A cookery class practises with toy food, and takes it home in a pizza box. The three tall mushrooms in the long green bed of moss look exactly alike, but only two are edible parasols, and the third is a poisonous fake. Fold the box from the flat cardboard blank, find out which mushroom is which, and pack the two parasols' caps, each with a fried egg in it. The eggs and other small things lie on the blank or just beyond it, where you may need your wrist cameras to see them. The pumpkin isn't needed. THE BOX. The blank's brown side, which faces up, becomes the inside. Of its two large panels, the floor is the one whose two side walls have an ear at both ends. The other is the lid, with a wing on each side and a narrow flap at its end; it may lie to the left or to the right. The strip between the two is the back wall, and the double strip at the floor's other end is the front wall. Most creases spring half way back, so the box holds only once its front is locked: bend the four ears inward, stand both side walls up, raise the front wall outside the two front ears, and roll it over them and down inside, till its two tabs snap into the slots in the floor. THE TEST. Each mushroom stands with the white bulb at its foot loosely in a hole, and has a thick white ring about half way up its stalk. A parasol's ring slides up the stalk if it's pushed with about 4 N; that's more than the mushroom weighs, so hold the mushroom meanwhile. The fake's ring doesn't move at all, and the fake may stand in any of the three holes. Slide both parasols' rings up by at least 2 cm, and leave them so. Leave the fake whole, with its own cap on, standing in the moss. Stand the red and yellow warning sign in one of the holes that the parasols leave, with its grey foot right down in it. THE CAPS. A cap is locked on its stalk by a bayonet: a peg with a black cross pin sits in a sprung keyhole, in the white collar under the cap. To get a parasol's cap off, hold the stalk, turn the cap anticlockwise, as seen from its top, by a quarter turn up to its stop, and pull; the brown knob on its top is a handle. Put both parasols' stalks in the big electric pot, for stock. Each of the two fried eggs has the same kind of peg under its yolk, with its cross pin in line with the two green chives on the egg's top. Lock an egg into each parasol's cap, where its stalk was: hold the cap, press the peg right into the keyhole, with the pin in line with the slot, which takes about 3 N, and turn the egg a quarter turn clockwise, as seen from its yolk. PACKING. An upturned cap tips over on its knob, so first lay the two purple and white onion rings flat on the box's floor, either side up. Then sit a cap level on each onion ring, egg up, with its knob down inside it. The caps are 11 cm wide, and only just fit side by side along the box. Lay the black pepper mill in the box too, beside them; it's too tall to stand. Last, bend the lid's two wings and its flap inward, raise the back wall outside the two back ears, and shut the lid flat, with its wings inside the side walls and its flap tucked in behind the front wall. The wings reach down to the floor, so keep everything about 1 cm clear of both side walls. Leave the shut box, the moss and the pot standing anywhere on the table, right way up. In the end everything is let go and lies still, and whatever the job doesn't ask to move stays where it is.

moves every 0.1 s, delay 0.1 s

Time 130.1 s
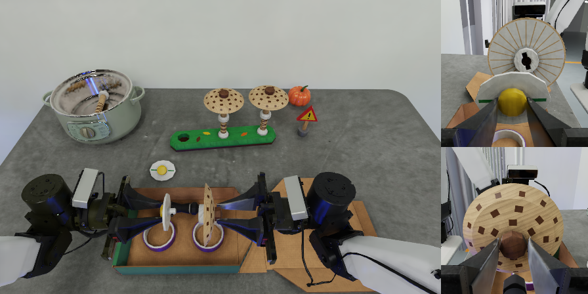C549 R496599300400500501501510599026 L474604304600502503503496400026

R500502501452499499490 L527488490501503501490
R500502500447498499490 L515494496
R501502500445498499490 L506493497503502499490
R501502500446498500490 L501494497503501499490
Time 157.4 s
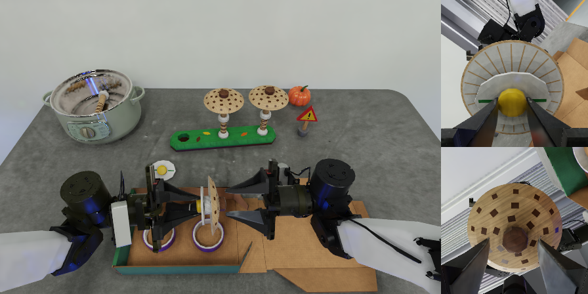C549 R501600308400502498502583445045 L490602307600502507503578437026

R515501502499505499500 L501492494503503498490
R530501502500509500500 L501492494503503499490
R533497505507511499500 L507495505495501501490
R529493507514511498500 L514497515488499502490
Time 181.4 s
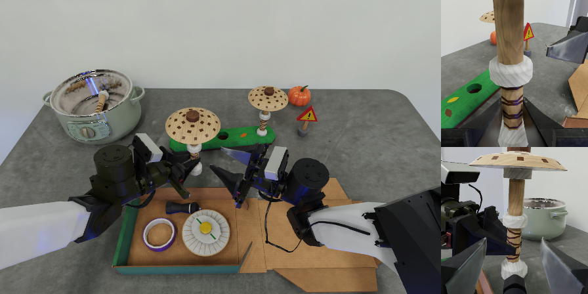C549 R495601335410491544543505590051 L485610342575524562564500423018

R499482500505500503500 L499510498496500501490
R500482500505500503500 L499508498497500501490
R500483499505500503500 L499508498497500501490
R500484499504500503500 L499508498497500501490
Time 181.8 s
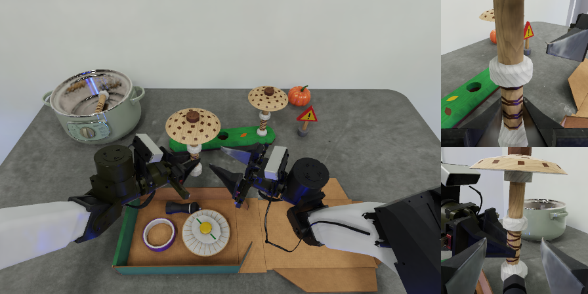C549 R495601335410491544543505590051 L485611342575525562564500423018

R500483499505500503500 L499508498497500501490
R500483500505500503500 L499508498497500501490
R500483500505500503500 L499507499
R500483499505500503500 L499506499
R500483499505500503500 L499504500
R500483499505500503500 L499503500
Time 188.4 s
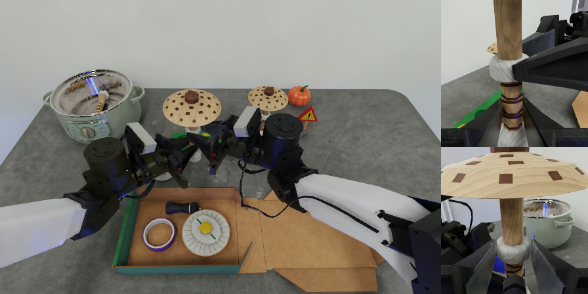C549 R483588343410501543543510590032 L486599344576512564564504424018

R503459497515501511500 L497545491487501508490
R502471497515501510500 L498539492488501507490
R500490497511501507494 L499517495494501503490
R500496497509501506500 L499514496495500503490
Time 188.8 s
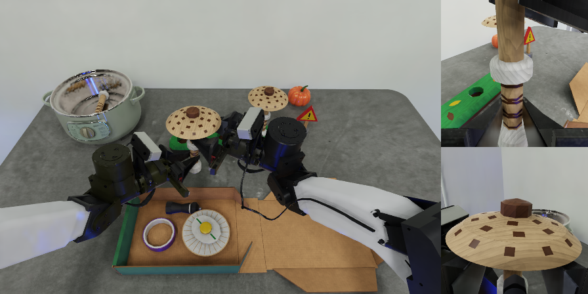C549 R483586343410492544543506590043 L485610342575524562564500423018

R499501496508500505504 L500510497496500502490
R498502497506500504513 L500505499
R498502498506501504510 L500503499
R515495491506501504500 L500502500
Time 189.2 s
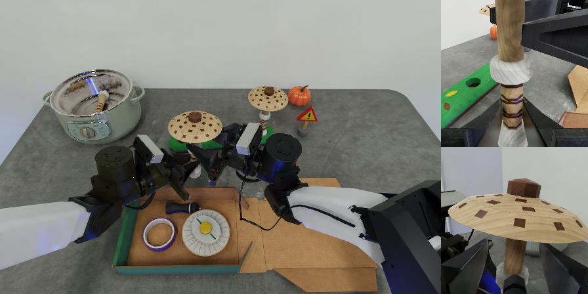C549 R482594342410491543543505590051 L485612342574527561564499423018

R532490484506501504500 L500502500
R537483483506500504500
R534481484507500504500
R517482489506499504500
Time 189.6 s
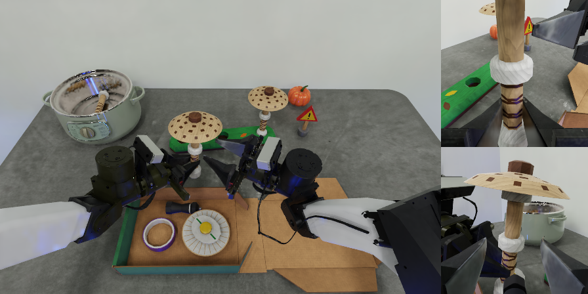C549 R495597336411491544544504590051 L485612342574527561564499423018

R506481495505499504500
R500481498505499504500
R501482499505500503500
R501483499505500503500
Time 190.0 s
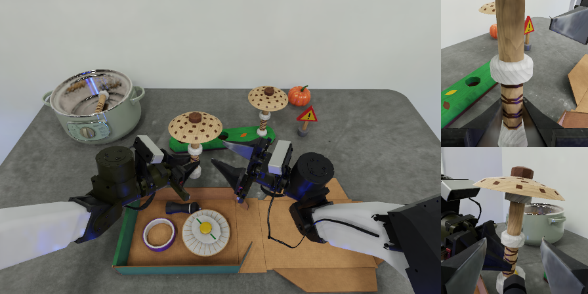C549 R496597335411490543543504590051 L485613342574527561564499423018

R501484499505500503500
R501483499505500503500
R501483500505500503500
R501483500505500503500
R500483500505500503500
R500484499504500503500
R500484499504500503500
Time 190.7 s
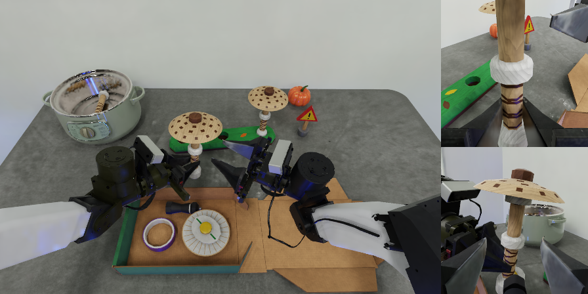C549 R496596335410489543543504590051 L485613342574527561564499423018

R500484499504500503500
R500484499504500503500
R500484499504500503500
R500484499504500503500 L504501512501495499490
R500484499504500503500 L509502524502490498490
R500484500504500503500 L515504541504481497490
R500487499504500502500 L518503552506476497490
R500492499 L519503558506472496490
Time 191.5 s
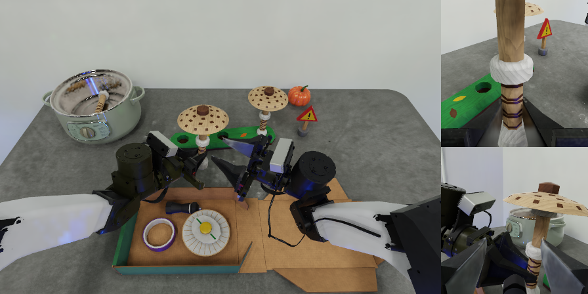C549 R496594335411487543543503590051 L490615352565525572574500433018

R500493499 L518503560506471496490
R500494500 L516504556505473496490
R500495500 L513507551504475496490
R500495500 L508512542502482498490
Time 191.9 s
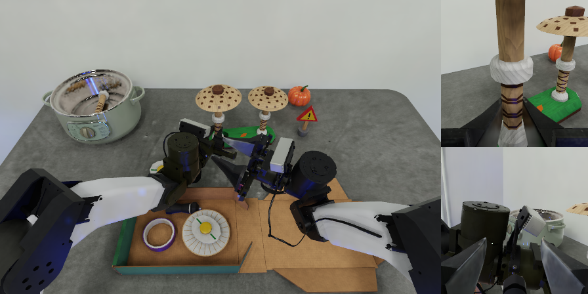C549 R496594335411487543543502590051 L499616375539515591592501461018

R500495500 L505517533500489499490
R500495500 L503519527499495500490
R500495500 L502518524499497500490
R500495500 L499513514
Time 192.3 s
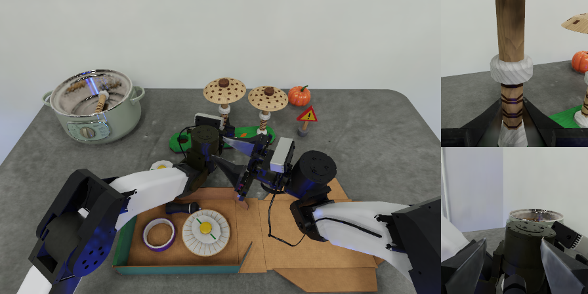C549 R496593335411487543543502590051 L503622388528513595596500472018

R500496499 L498508505
R500496499 L499502501
R500496499
R500495500 L499502500
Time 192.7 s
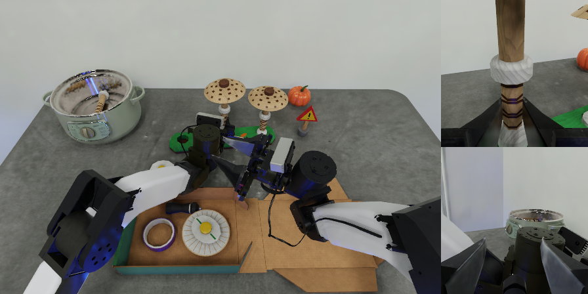C549 R496594335411487543543502590051 L503623389527514595596500473018

R500495500 L499502500
R500497500 L499502500
R500497499 L499502500
R500498499 L499502500
R500498500
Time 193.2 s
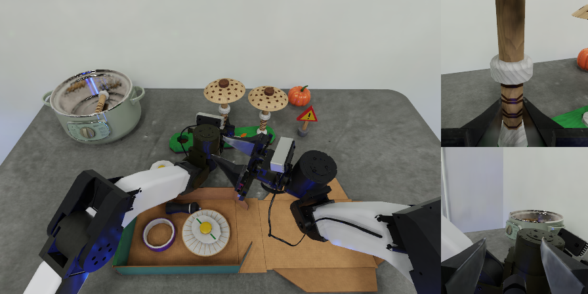C549 R496593335411486543543502590051 L503623389527514595596500473018

R500497500
R500498500
hold
R500498500
R500498500
R500498500
hold
L499504498
L498509497
L499511498
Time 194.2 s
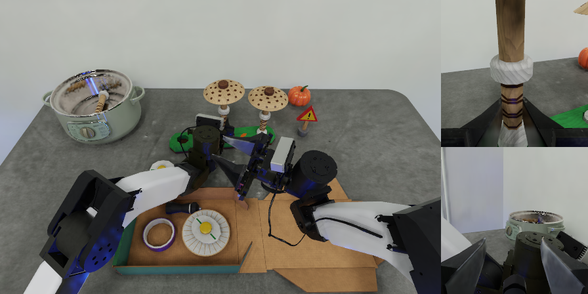C549 R496593335411486543543501590051 L502625389526514595596500473018

L500511499
L500511500498500501490
L500511501496500501490
L500510501496500501490
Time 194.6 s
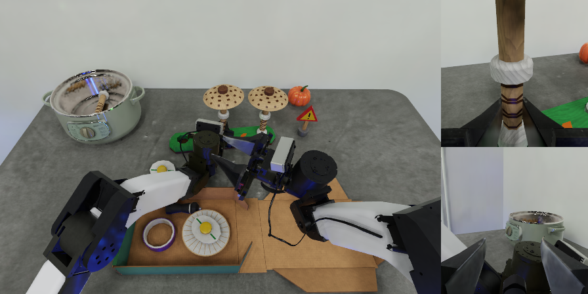C549 R496593335411486543543501590051 L502628389526515596597500474018

L500509501497501501490
L500509500497501502490
L500509500497501502490
L499509500497501502490
L499509500497501502490
L499509500497501502490
L500509500497501502490
L499510500497501502490
L499509500497501502490
L499509500498501502490
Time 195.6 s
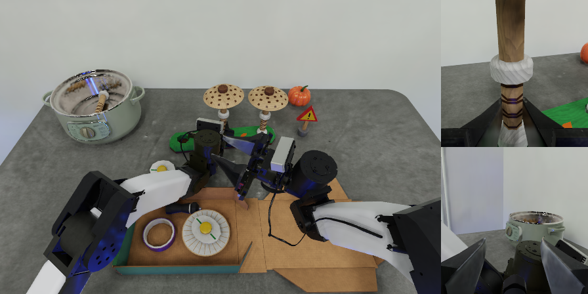C549 R496592335411486543543501590051 L502627389525515596597499474018

L500509500498501502490
L499509500497501501490
L499514500497501501490
L499518500497501502490
L499517500497501502490
L499517500497501502490
L499515499495501503533
L499512499493501504533
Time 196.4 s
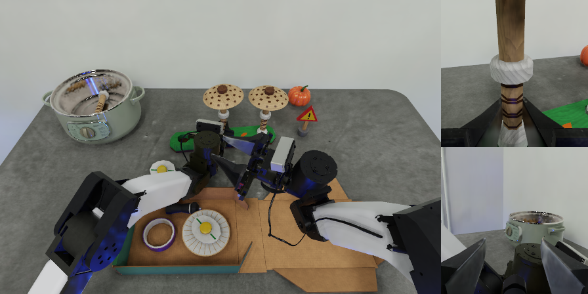C549 R496592335411486543543501590051 L502628389525513596597499475024

L499512499493501504526
L499505500496501502507
hold
hold
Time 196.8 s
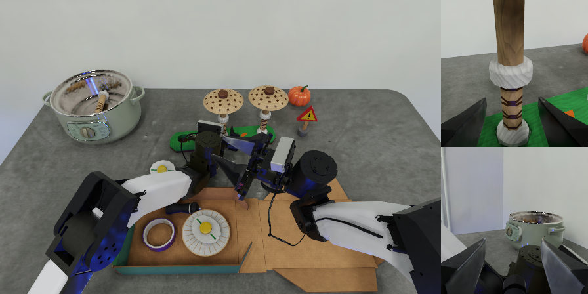C549 R496592335411486543543501590051 L502631389525519595597500474049

hold
hold
hold
hold
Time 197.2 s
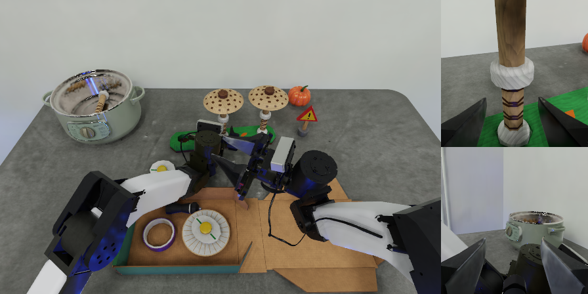C549 R496592335411486543543501590051 L502631389526520595597500474049

hold
hold
hold
R512504508499508499500 L498497491496500500500
R523508515497515498500 L496494482493500501500
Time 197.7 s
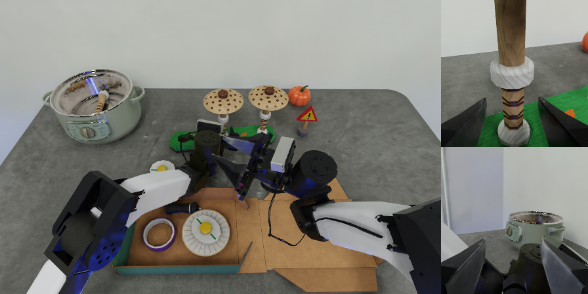C549 R497593335411486544544502590051 L501631388526522594596500474049

R540514527495526497500 L492489466495500501500
R549518534494532496500 L490489453
R554519537494535495505 L481487447499501500500
R556518537494536495505 L472481446500502500500
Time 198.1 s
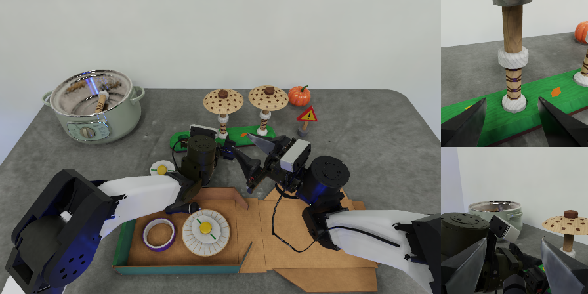C549 R511597344429492570569505572052 L498628374527528592596500472049

R557518536494536495505 L461478452500504500500
R557518535494536494500 L456478456499506500500
R546519534495529495500 L453481458498508501500
R535521533495523496500 L451482459498508502500
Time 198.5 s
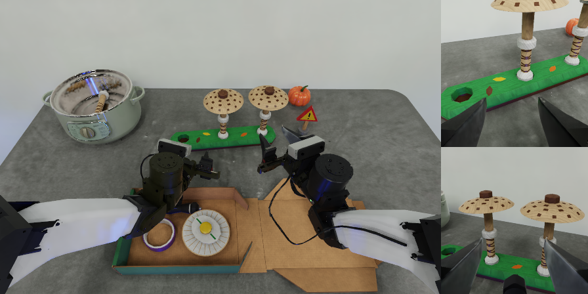C549 R532604360470502595595504530058 L479619353532531590594499467049

R517521531497513497500 L453483458498509502500
R505519530498506498500 L454485456497509503500
R501513518 L454486456496509503500
R502507506 L454487456496509503500
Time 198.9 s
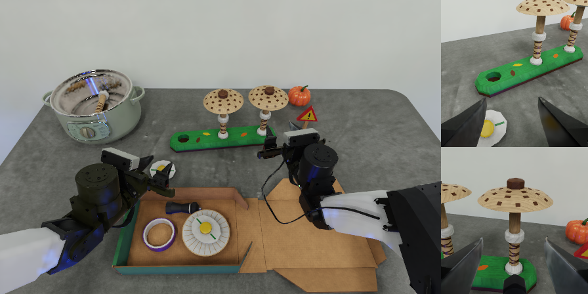C549 R536610370480505598598503520058 L460610337540534585591499458049

R502502501 L453488455495510503500
R502502501 L454489454495510503500
R502502501 L455490453495510503500
R502503500 L457491454495511503500
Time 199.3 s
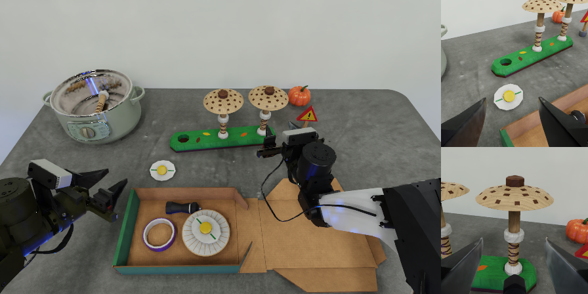C549 R536610370480505598598503520058 L440602321546537581587500450049

R502503500 L467495462495510503500
R502503501 L478495469496508502500
R502502501 L491498482498506501500
R502502501 L500500492500504501500
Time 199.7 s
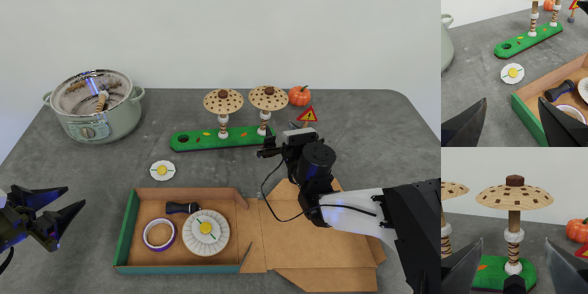C549 R536610370480505598598503520058 L429600310551542575583498444049

R502503501 L503500497
R502503501 L502499499
R502503500 L502499499
R502503500 L502499499
R502503501 L502499499
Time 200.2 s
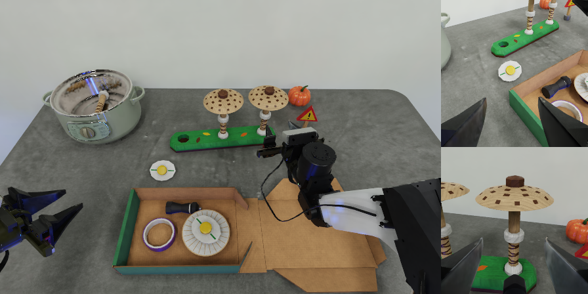C549 R536610370480505598598503520058 L429600310552542574582499443049

R502502501
R502502501
R502503501
R502503500
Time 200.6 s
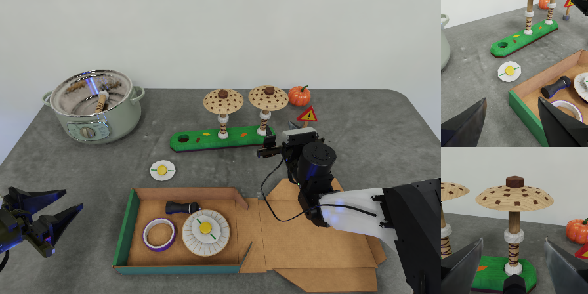C549 R536610370480505598598503520058 L430600309553542574582500442049

R502503500
R502503501
R502502501
R502502501
R502503501
R502503500
R502503500
R498505517
R495506534
R493511542498501499491
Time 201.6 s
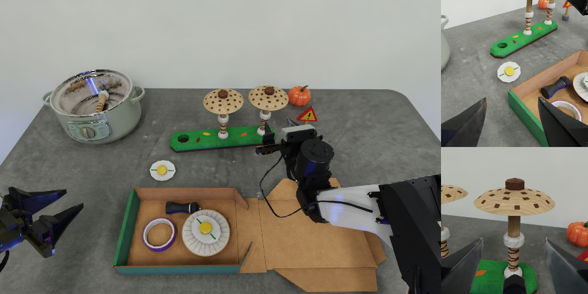C549 R534610377480504598598503520058 L430600309553542574582500442049

R493513542497501498491
R495512532498501498488
R497510522498500499493
R498509516498500499489
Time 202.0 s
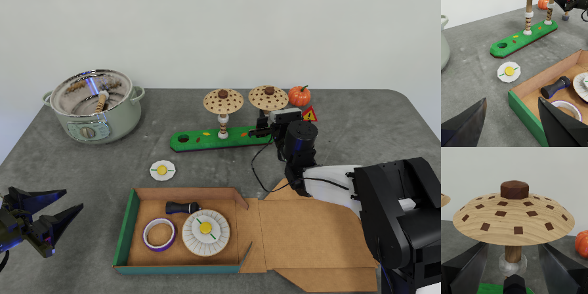C549 R532612389480505598598502520045 L430600309553542574582500442049

R498507514498500499492
R499507508499501499460
R500507503499501499463
R501506501499500499478
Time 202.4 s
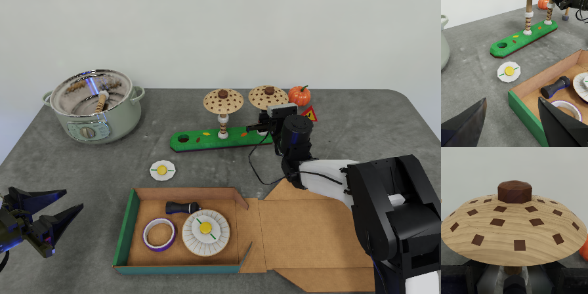C549 R531612393480506598598502520019 L430600309553542574582500442049

R501506501499500499483
R501506501499500499483
R501506501499500499483
R501506501
R501506501
R501506501
R501506500
R501505500
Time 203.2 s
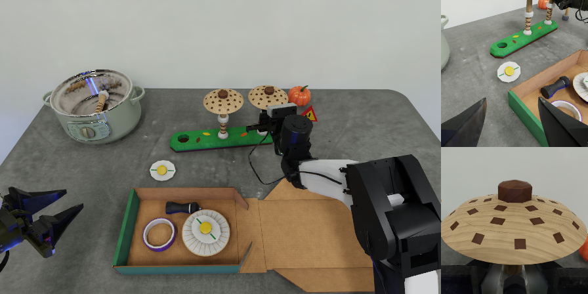C549 R531612393480505598598502520017 L430600309553542574582500442049

R501505500
R501505500
R501505500
R501505500
R501505500
R501505500
R501505500
R501503500
R500503500
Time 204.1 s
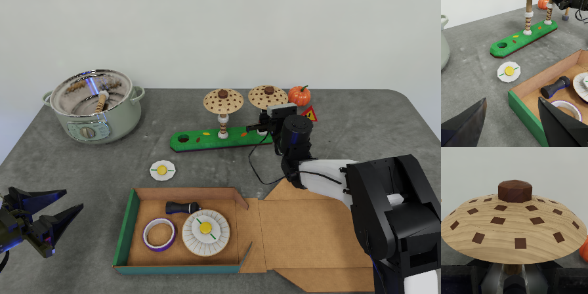C549 R531612393480505598598501520018 L430600309553542574582500442049

R500503500
R500503500
R500503500
R501503500
R501503500
R500503500
R500502500
R500502500
R501492500 L515503507501503499500
R500481500 L531505514503506497500
R500469499 L546506524505508495506
R500459499 L555504531507509494506
R498450497504499502490 L559503533508509494507
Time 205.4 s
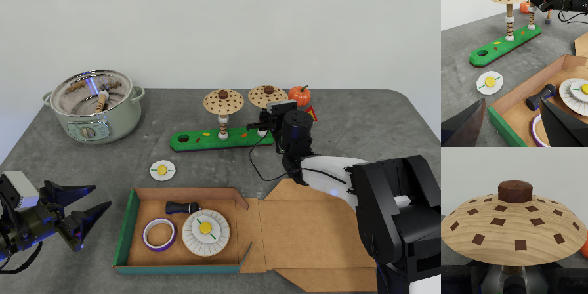C549 R531611393480513597598501520018 L447604316565537567572498431054

R495445496506498502490 L559502533509509494505
R482457484506492502490 L546497528508506494500
R470471472506485502490 L533495522507504495500
R454477459506477502490 L516494514505501497500
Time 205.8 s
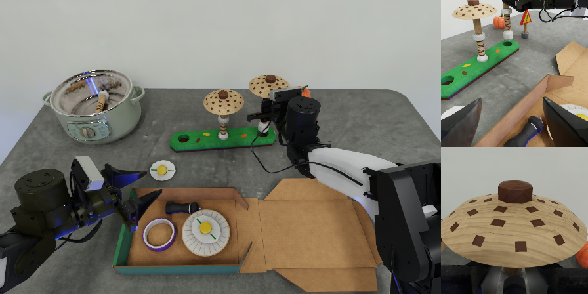C549 R529603389476513596597501524017 L465607324574530561564498423058

R447474452507473503490 L505496507503500498500
R443469448508471504490 L499497504
R443469447508471504490 L499498503
R444472446507471503490 L499498503
